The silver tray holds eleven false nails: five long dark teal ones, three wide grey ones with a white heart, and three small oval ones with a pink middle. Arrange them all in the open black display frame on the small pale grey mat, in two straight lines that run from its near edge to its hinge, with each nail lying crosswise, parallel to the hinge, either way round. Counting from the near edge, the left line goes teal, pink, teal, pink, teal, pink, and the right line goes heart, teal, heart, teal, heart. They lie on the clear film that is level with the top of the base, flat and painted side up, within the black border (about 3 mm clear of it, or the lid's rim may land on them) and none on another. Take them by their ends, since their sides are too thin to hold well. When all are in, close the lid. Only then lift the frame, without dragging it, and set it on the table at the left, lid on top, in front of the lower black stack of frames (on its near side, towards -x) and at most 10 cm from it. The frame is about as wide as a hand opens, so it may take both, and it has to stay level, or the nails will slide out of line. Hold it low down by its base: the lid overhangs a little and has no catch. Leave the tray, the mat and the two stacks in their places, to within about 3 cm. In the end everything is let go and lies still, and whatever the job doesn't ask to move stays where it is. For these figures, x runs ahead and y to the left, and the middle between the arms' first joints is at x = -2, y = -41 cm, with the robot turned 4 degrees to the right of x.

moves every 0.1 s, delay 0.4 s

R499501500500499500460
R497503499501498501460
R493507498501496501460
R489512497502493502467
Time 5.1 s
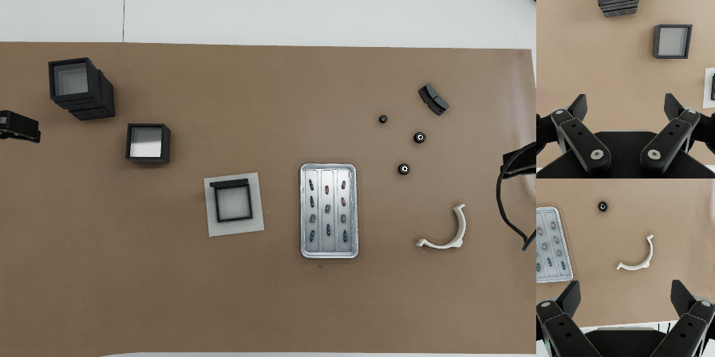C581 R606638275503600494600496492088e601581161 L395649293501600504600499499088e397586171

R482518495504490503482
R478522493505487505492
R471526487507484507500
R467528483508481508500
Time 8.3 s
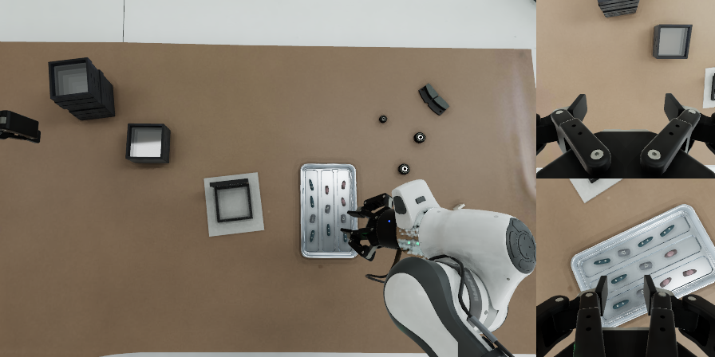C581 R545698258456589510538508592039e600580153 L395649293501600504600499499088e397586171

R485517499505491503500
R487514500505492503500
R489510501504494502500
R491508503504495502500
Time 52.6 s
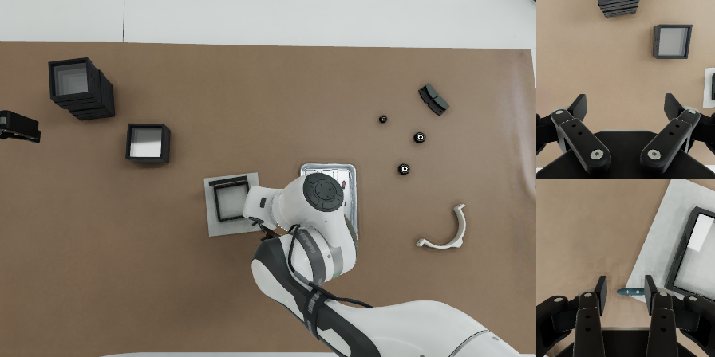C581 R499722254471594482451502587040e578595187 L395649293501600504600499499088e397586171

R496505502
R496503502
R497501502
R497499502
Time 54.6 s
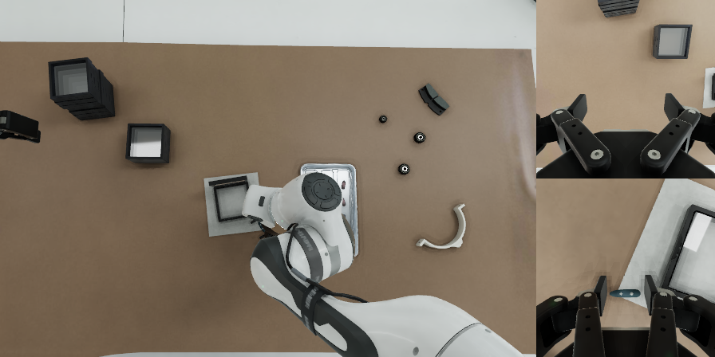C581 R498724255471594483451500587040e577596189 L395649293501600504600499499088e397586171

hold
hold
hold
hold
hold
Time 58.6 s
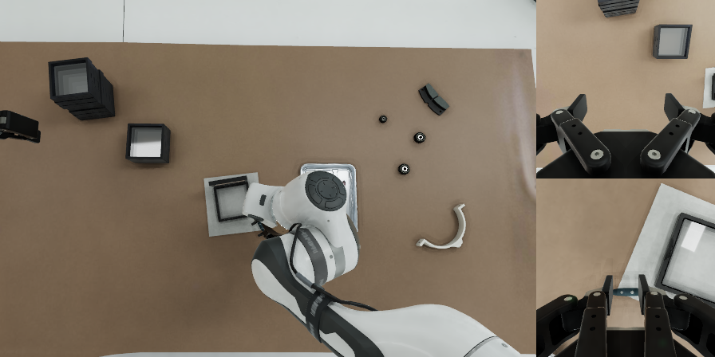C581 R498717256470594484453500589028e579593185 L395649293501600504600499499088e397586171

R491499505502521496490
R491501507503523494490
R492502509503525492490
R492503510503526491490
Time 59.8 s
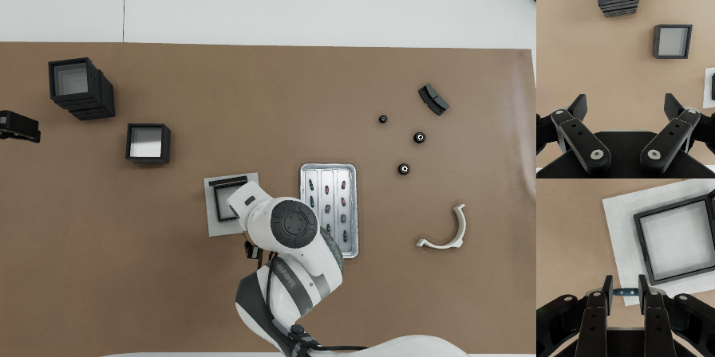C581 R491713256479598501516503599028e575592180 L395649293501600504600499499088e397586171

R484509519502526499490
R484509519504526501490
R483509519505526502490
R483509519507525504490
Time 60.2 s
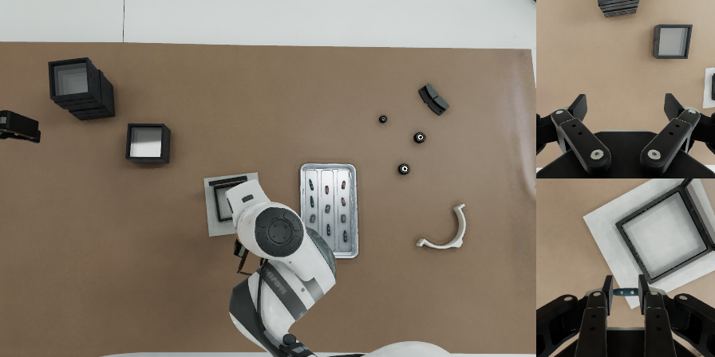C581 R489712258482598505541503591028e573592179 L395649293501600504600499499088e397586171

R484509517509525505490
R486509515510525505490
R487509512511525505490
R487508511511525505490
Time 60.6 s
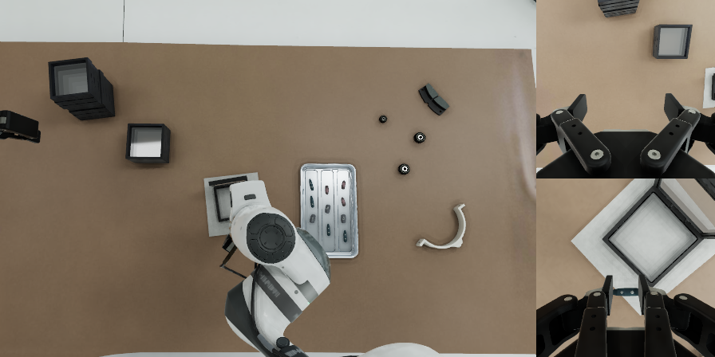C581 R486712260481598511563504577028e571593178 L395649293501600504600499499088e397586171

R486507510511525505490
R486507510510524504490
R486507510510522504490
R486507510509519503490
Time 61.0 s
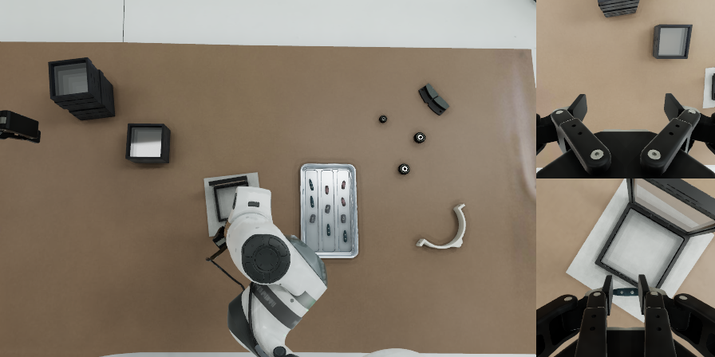C581 R484712263481595524581502558028e568593176 L395649293501600504600499499088e397586171

R486508511509517502490
R486510511507515501490
R486511512507513501490
R485512513506510500490
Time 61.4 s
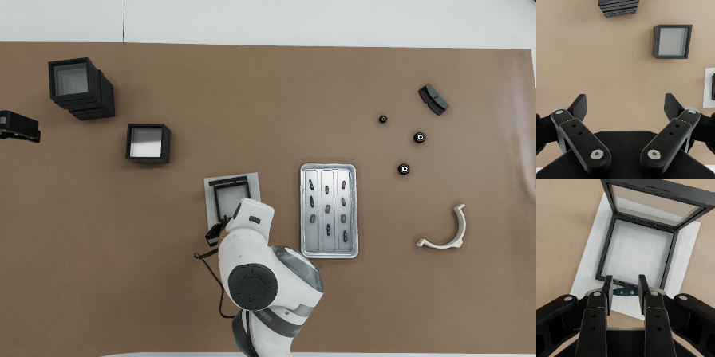C581 R482712263485592535593501537028e565594173 L395649293501600504600499499088e397586171

R485512514506508499490
R485512514506506499490
R486513514505504499490
R487512514505502499490
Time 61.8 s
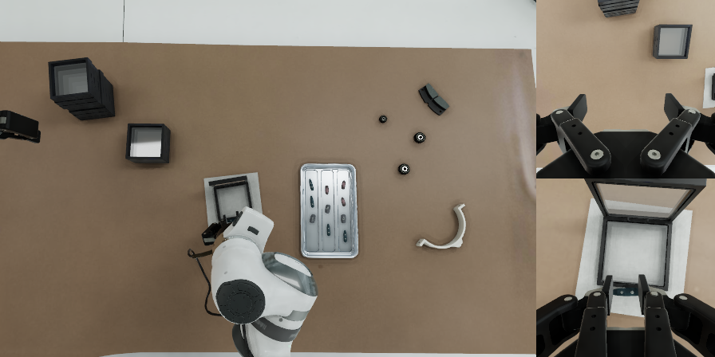C581 R482714263489591539597502522028e562595171 L395649293501600504600499499088e397586171

R487509513505501499490
R487506513505501499490
R487504512505500499490
R487503512505500499490
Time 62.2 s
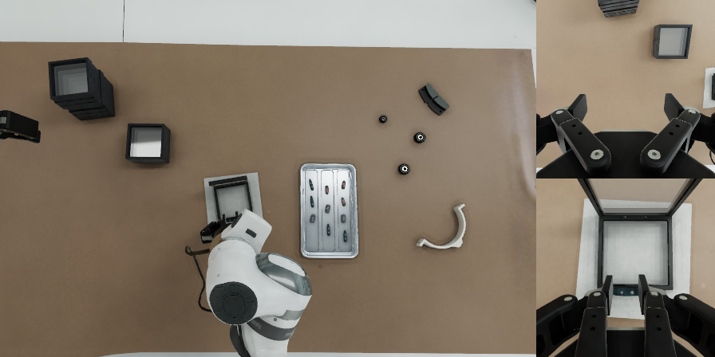C581 R482717263491591540599502517028e559596171 L395649293501600504600499499088e397586171

R487503512505500499490
R487503512505500499490
R488504510504499499490
R491504507503499499490
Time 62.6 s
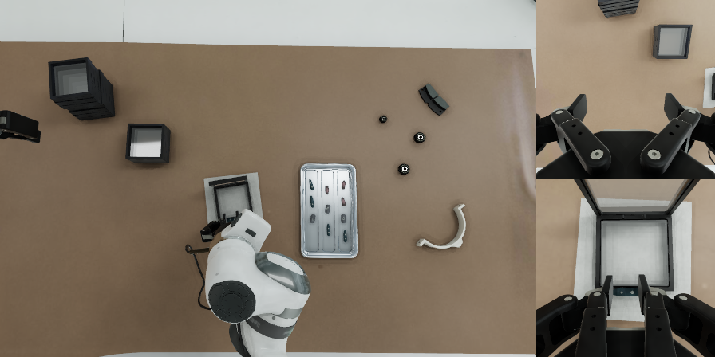C581 R482718263491591540599502516028e558597171 L395649293501600504600499499088e397586171

R495503505
R498500503
R501498501
R502497499
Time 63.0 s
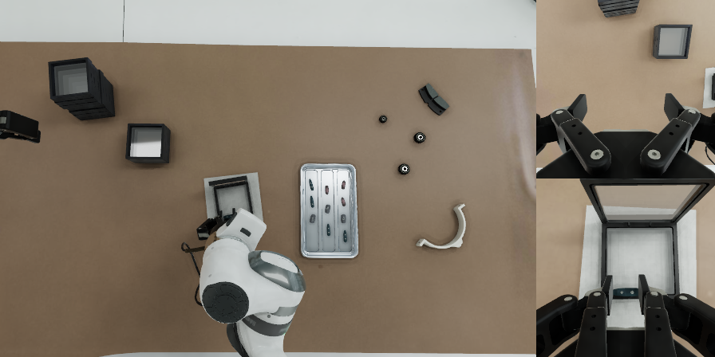C581 R479718266492590543599500517028e556598172 L395649293501600504600499499088e397586171

R502497498
R502498497
R502498496
R502498496
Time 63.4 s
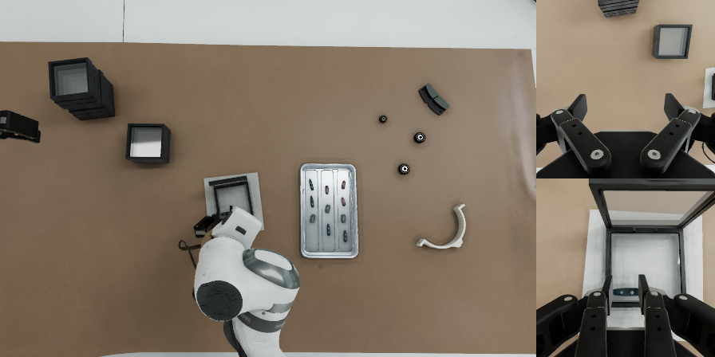C581 R478719267493589545599500517028e555600172 L395649293501600504600499499088e397586171

R502498496
R502498496
R502498496
R503502496
R503505497
R502506497
R501508498
R501509499
R500509499
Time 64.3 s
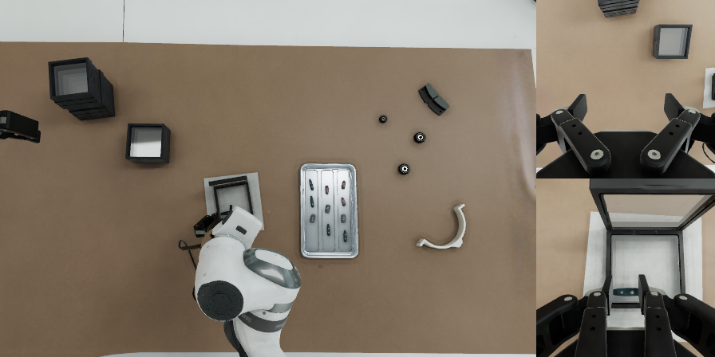C581 R478719267492589545599500517028e555600172 L395649293501600504600499499088e397586171

R500509500
R499508500
R499507501
R498507501
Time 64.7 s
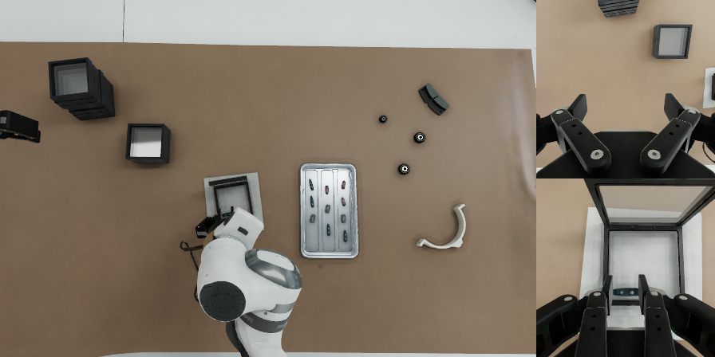C581 R479720266492589544599500517028e555600172 L395649293501600504600499499088e397586171

R498507502
R498506502
R498506502
R498506502
R498505502
R498503502
R499502502
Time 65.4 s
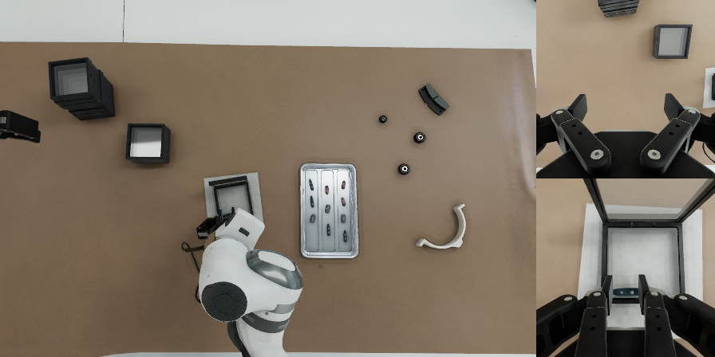C581 R479721266492589544599500517028e555600172 L395649293501600504600499499088e397586171

R499502502
R499502502
R499502502
R499502502
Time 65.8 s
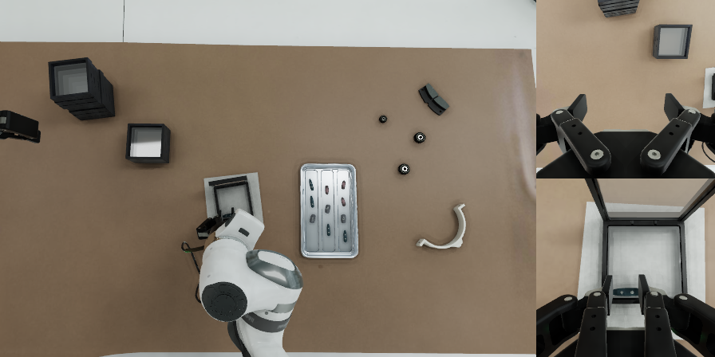C581 R479721266492589544599501517028e554600172 L395649293501600504600499499088e397586171

R499502502
R500502501
R500502501
R501502500
R501502500
R501502500
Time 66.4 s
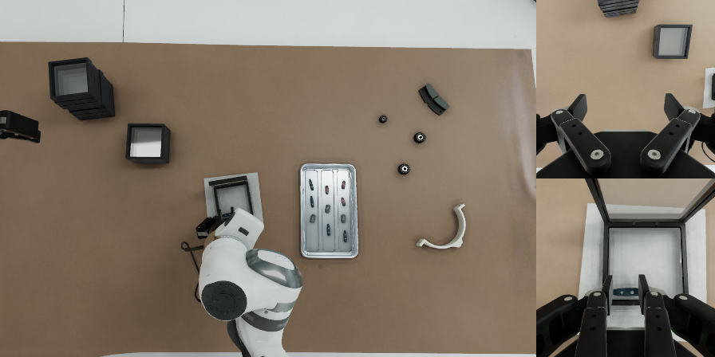C581 R478721266492589544599501517028e554600172 L395649293501600504600499499088e397586171

R502500499
R503499499
R503499499
R503499499
R503499499
R503499499
R503499499
R503499499
R503499499
R503499499
R503499499
R503499499
R503499499
R503499499
R503499499
R503499499
R503499499
R503499498
R502499498
R501499498
R501499498
R501499498
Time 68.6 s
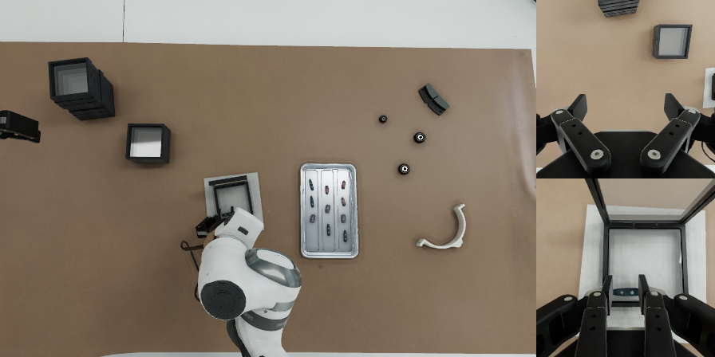C581 R478721267492589544599500517028e554600172 L395649293501600504600499499088e397586171

R501499498
R501499498
R501499498
R500499498
R500499498
R499499498
R499499499
R498499499
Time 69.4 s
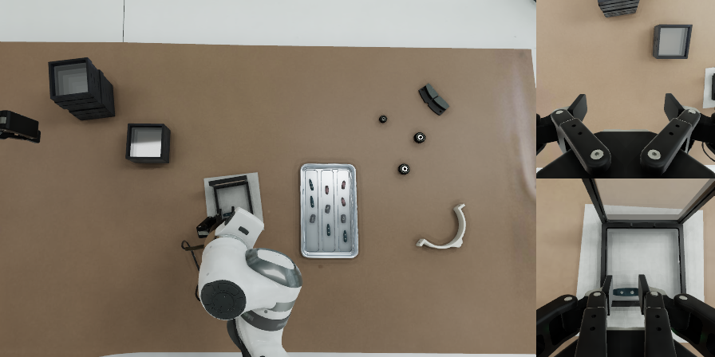C581 R479721266493589544599500517028e554600172 L395649293501600504600499499088e397586171

R498499499
R498499500
R497499500
R498499500
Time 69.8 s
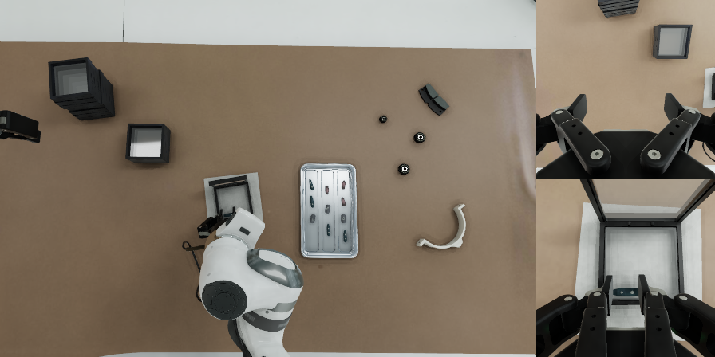C581 R479721266493589544599500517028e554600172 L395649293501600504600499499088e397586171

R498499500500500501514
R498499500500500501507
R498499500500500501507
R497499500
R497498501
R498498502
R498498502
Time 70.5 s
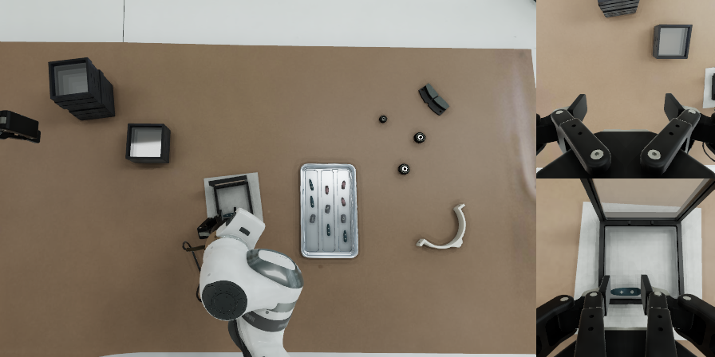C581 R480722266493590544599500517037e554600172 L395649293501600504600499499088e397586171

R498498502
R499498502
R499498502
R499499502
R500499502
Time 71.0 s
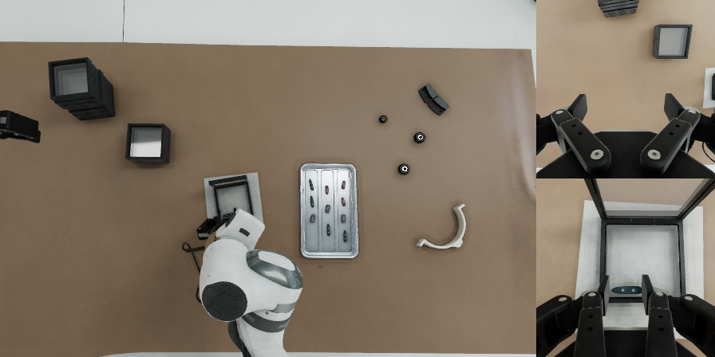C581 R479721266492589544599500517035e554600172 L395649293501600504600499499088e397586171

R500498502
R500497502
R500495501
R500494501
R501489500
R504485500500498499500
R509483499499495498500
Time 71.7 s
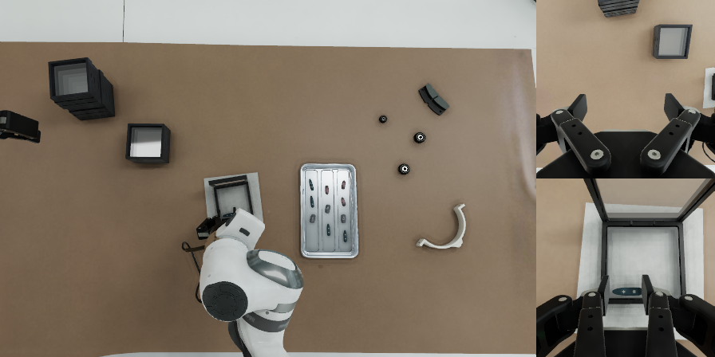C581 R479721266492589544599501517035e555600172 L395649293501600504600499499088e397586171

R515483498498492498500
R523486496495488496500
R528489494493485496500
R533492491489482495500
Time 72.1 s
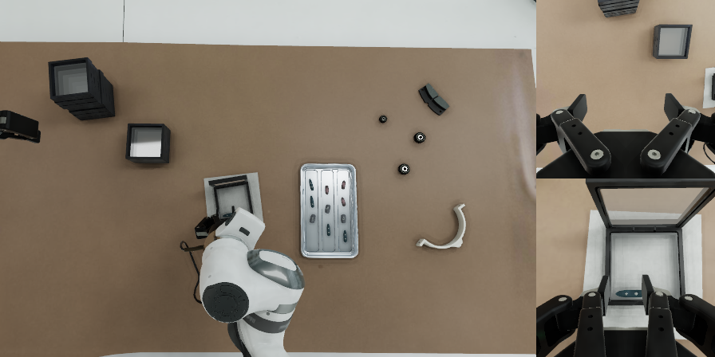C581 R478717267490589545598502517035e557598172 L395649293501600504600499499088e397586171

R536494490486479494500
R538497489484477493500
R538498489484476492500
R537500488486476492500
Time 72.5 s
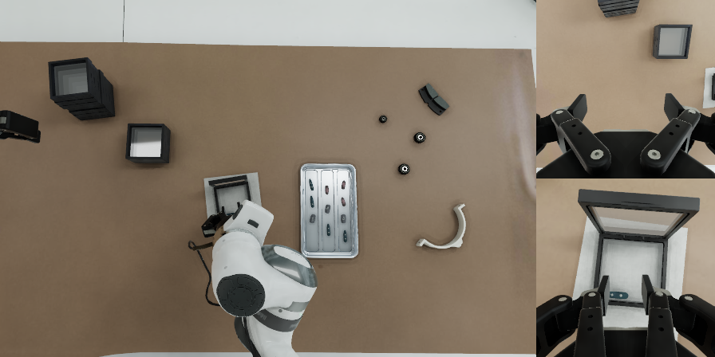C581 R484713268487591540596501529035e563595174 L395649293501600504600499499088e397586171

R535502487487476493500
R534503487490475495500
R534503486493475496500
R535502486497475499500
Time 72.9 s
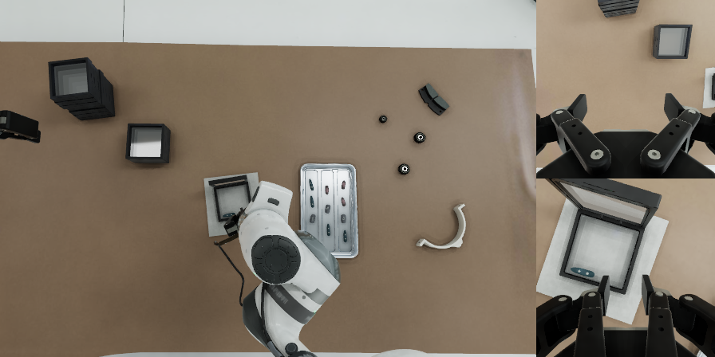C581 R496712268487596524587499549035e571592176 L395649293501600504600499499088e397586171

R536501484499476502500
R537500484502476505500
R538499485504476508500
R538500485505476509500
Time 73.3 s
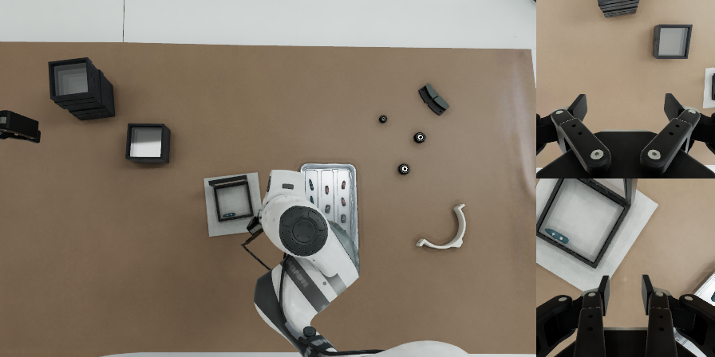C581 R507712268488598515573499568035e576590176 L395649293501600504600499499088e397586171

R538502486505476510500
R534505487505478508500
R529507489504481506500
R518506490502486504500
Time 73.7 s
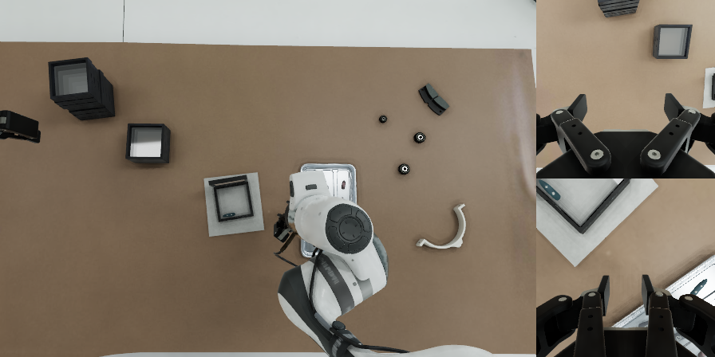C581 R518713266478597514555501583035e582587174 L395649293501600504600499499088e397586171

R511508492501489502500
R507508493501491502500
R505509493500491502500
R503508494500493501500
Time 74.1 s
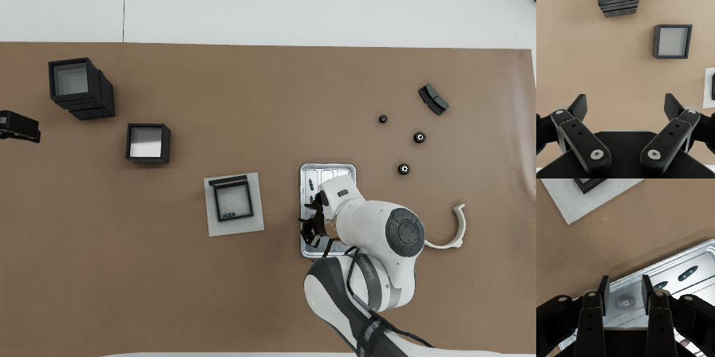C581 R527714264469594513540501592035e587585171 L395649293501600504600499499088e397586171

R502509495500495501500
R499510496499496501500
R499512496499496501500
R499514497499497501500
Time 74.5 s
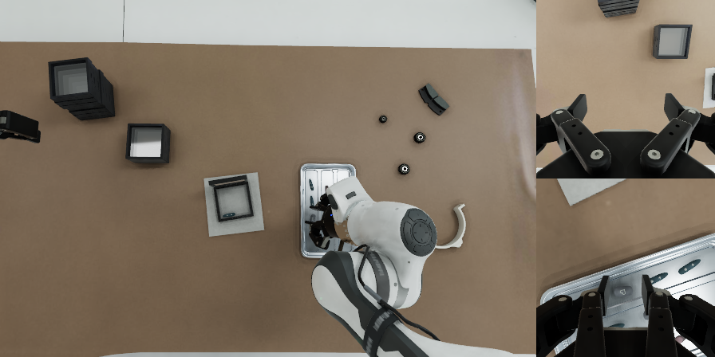C581 R531716263467594511533500595035e587585171 L395649293501600504600499499088e397586171

R499516498499497501500
R498515499
R498513501
R497510501
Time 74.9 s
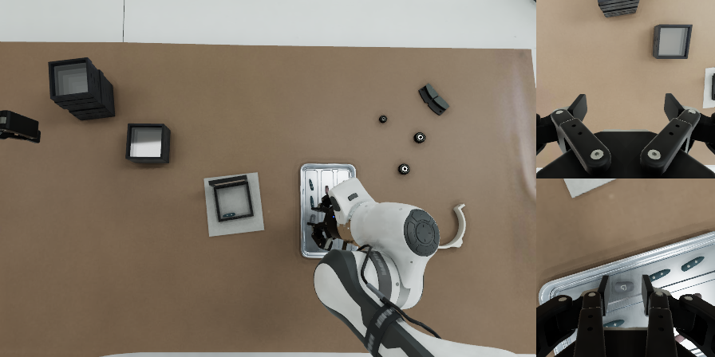C581 R532717262467594510530500595035e587585172 L395649293501600504600499499088e397586171

R496509501
R496508502
R496508502
R497507502
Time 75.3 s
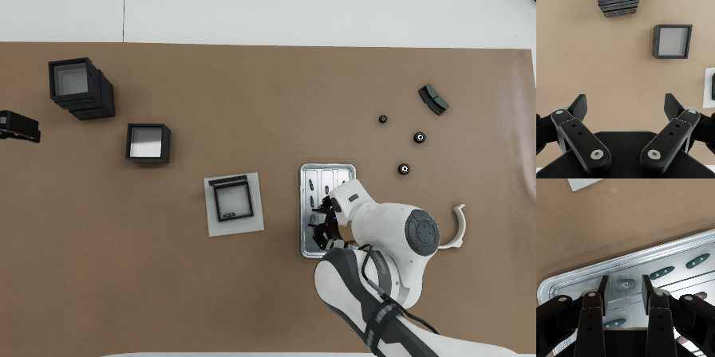C581 R533719262467594510530501596035e587585172 L395649293501600504600499499088e397586171

R497505503
R497502503
R497500504
R498498503
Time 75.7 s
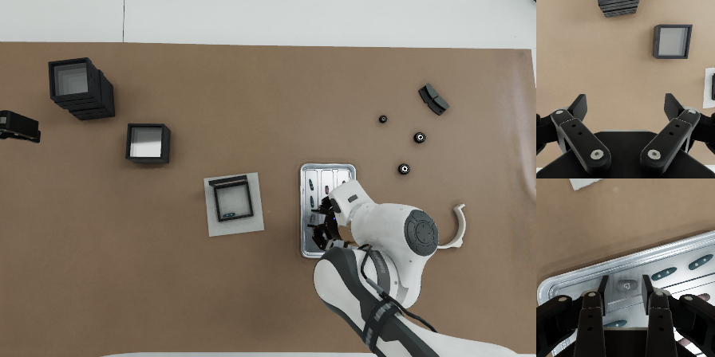C581 R532720261466594509528501596035e587586173 L395649293501600504600499499088e397586171

R499498502
hold
hold
hold
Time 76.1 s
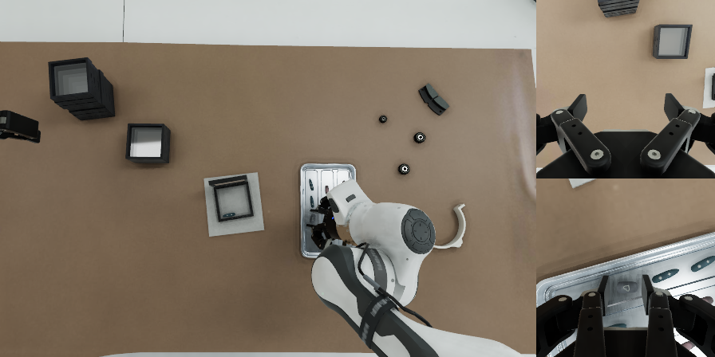C581 R532721262466594509528501596035e586586174 L395649293501600504600499499088e397586171

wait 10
R500503500500500499500
R500506500
R500506500
R500508500
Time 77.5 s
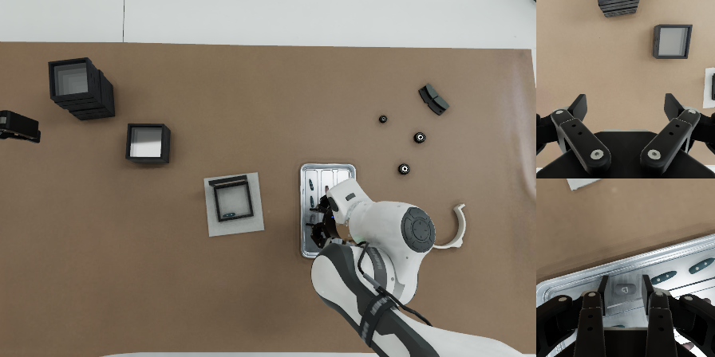C581 R531721262466594509528501596035e586586174 L395649293501600504600499499088e397586171

R500508500
R499507501
R499506502
R499505502
R498504503
R498503503
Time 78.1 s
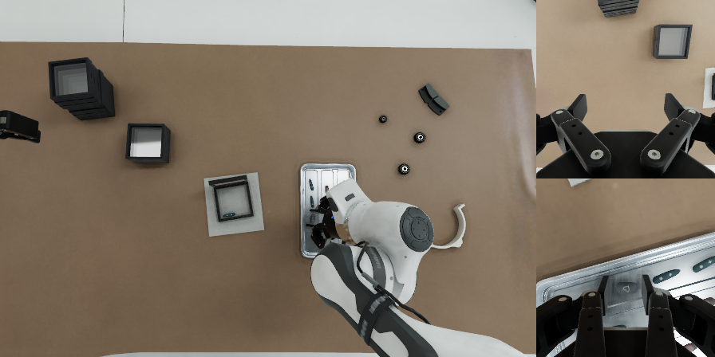C581 R532723262466594508528502596035e586587175 L395649293501600504600499499088e397586171

R498503503
R498503503
R498503504
R499502503
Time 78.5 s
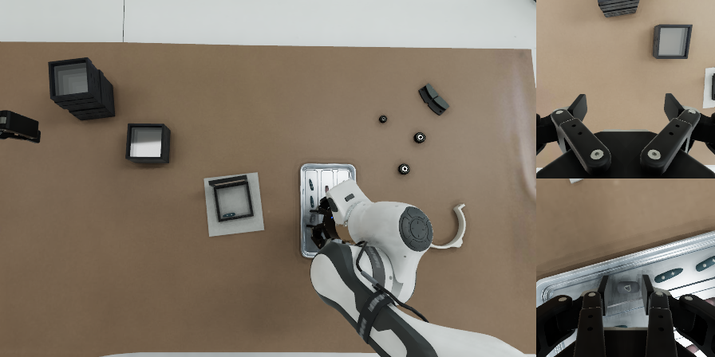C581 R532723261466594508528502596035e585587175 L395649293501600504600499499088e397586171

R499501502
hold
hold
hold
R500500500500500499465
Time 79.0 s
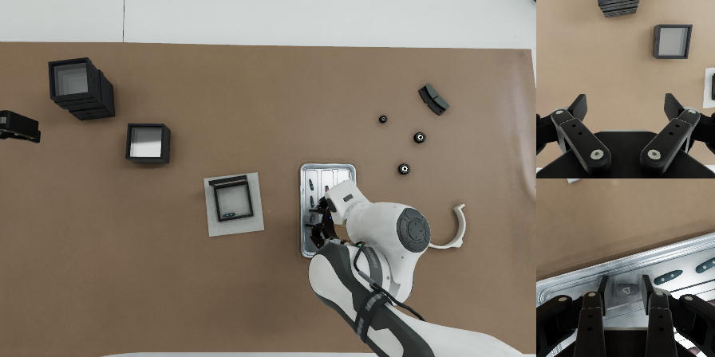C581 R531724262467594509528501596035e585587176 L395649293501600504600499499088e397586171

R500500500500500499465
R500500500500500499466
R500500500500500499480
R501501499499500499480
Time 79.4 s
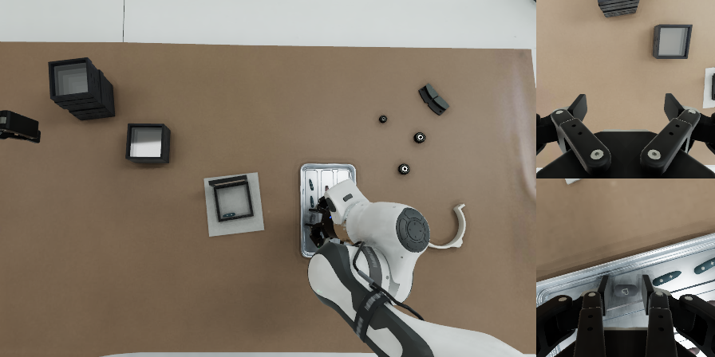C581 R531724262467594509528501596034e585587176 L395649293501600504600499499088e397586171

R501500499500500499480
R500498500
R500496500
R499487500
R497478500499503500490
R494473499499506500490
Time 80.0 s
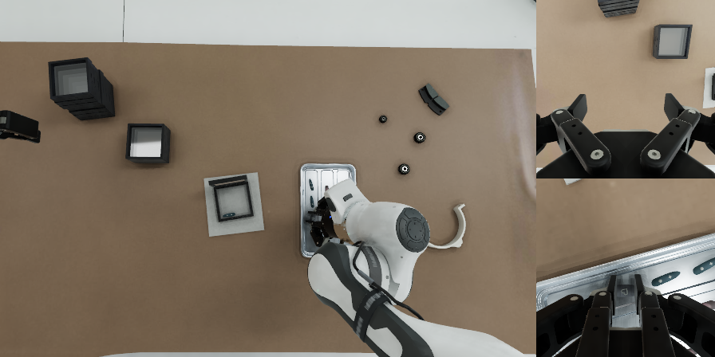C581 R531724262467594509528500596020e585587176 L395649293501600504600499499088e397586171

R491469497498508500490
R488469495498511499490
R485471494497513498490
R482476495496517496490
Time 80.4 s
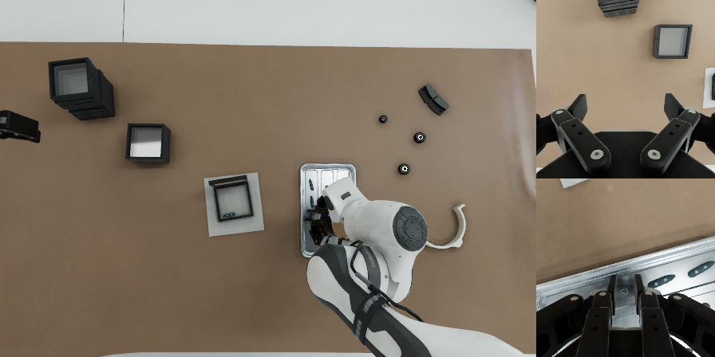C581 R530722264468594510529499596020e585587175 L395649293501600504600499499088e397586171

R479481496495519494490
R477486498494521493490
R476491501493522492490
R476495504493523493490
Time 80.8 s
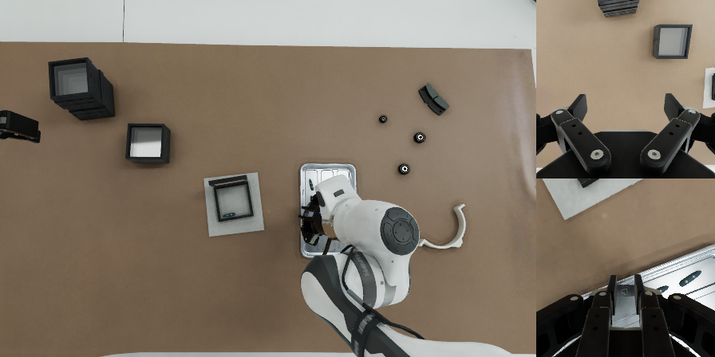C581 R524716265472595513541499591020e585586173 L395649293501600504600499499088e397586171

R475500507494523493490
R475503509496523495490
R475503510497523497490
R475502509500523499490
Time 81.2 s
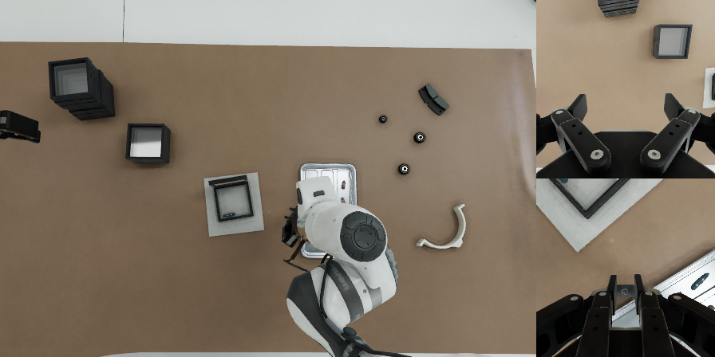C581 R516712264481597513560501580020e583587173 L395649293501600504600499499088e397586171

R476501509502524500490
R476499507504524502490
R475498507507523503490
R475499508509523504490
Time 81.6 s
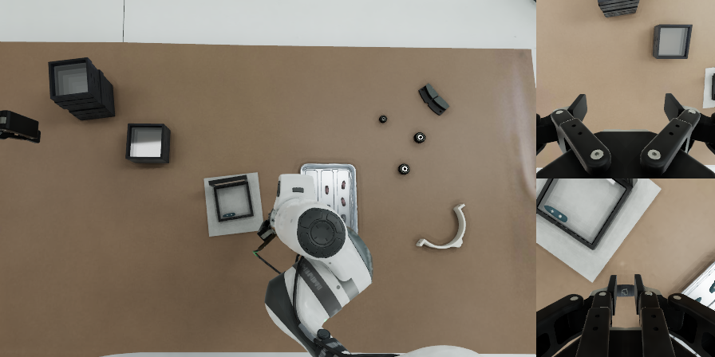C581 R506713265486598514577501564020e578589176 L395649293501600504600499499088e397586171

R476500507509523503490
R478503507508521503490
R481504508506518502490
R487503509504513501490
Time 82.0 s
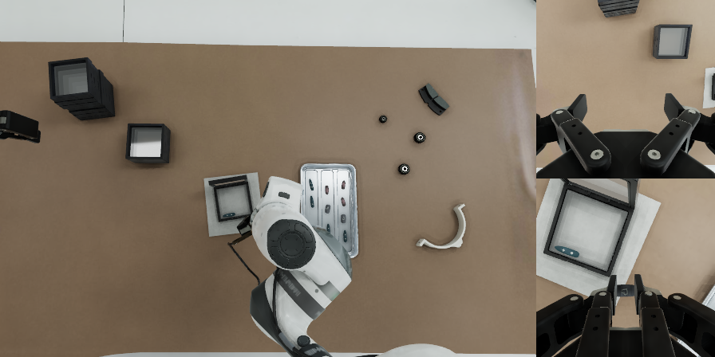C581 R498713266488597522590501544020e573591177 L395649293501600504600499499088e397586171

R491504510503510500490
R494504510503509500490
R496505509503508500490
R498503507502506500490
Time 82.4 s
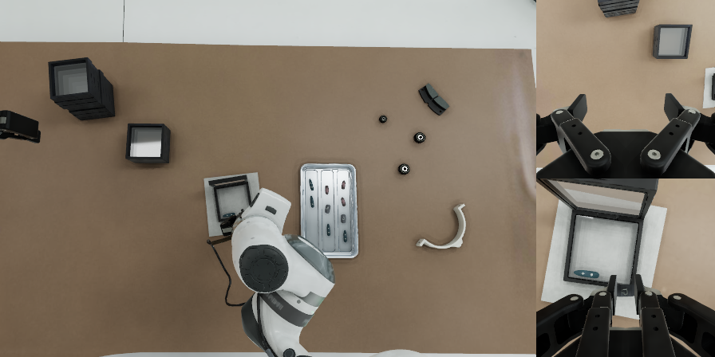C581 R491714266491595530596501527020e568593176 L395649293501600504600499499088e397586171

R499503506502504500490
R500504506502503500490
R500505507502503500490
R500505506502503499490
